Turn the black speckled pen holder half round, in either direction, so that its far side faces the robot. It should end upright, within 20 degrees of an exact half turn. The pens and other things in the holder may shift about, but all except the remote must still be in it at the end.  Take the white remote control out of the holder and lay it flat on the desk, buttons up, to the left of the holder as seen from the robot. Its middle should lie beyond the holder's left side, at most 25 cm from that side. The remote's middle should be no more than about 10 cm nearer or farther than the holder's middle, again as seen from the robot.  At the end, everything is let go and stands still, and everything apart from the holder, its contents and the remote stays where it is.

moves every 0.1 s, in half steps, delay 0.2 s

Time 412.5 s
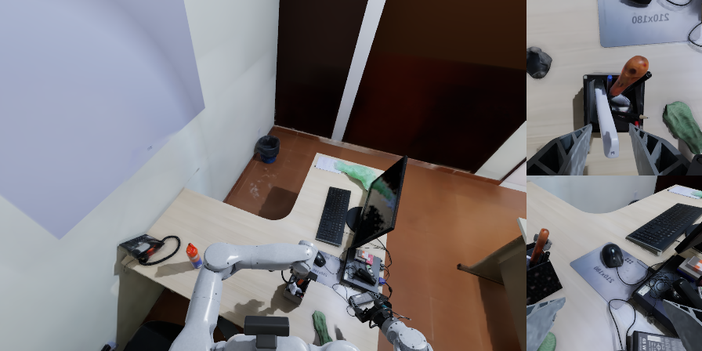C547 R603772327471556578594499535082e599707208 L541777345503600506588500453031e462705334

L527502488496502502500e536476494
L520498497
L518500497498500502500
L516500495
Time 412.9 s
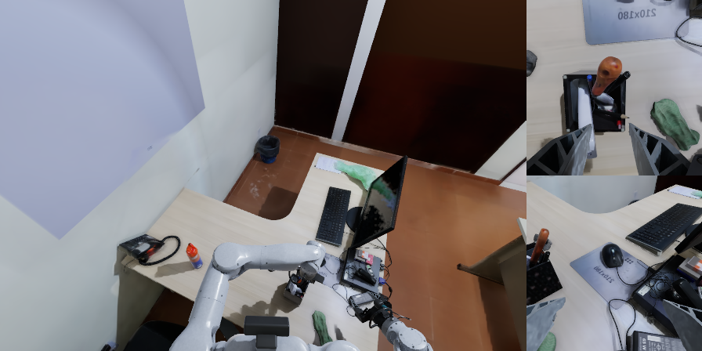C547 R603772327471556578594499535082e599707208 L547777343501600502588500452031e469703333

L512502495
L510502495498500500500
L510502495
L512502495496500502500
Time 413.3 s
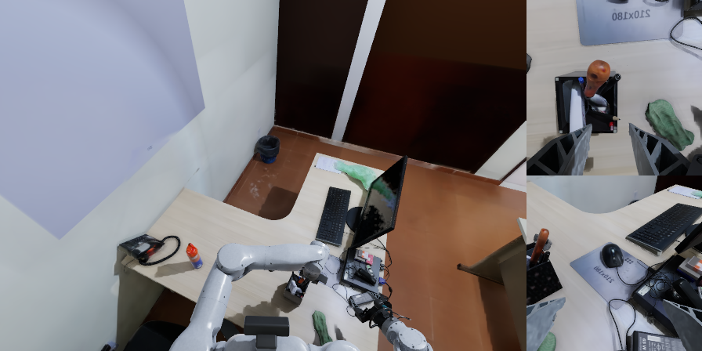C547 R603772327471556578594499535082e599707208 L550777342501600502588500452031e473703333

L510502493
L504502498
hold
hold
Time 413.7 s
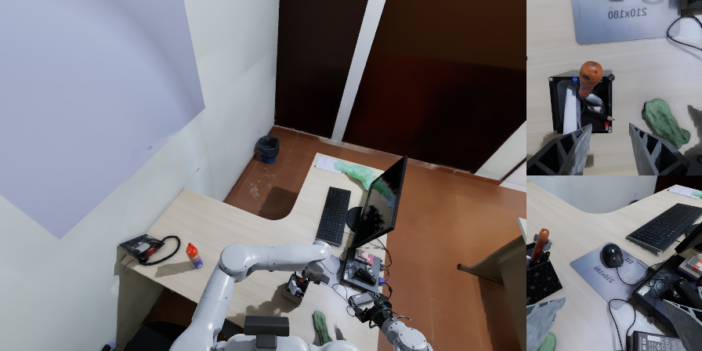C547 R603772327471556578594499535082e599707208 L552777341500600500588500452031e475703332

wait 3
L496530500
L492560502
L490554501
L492552500
L496554502
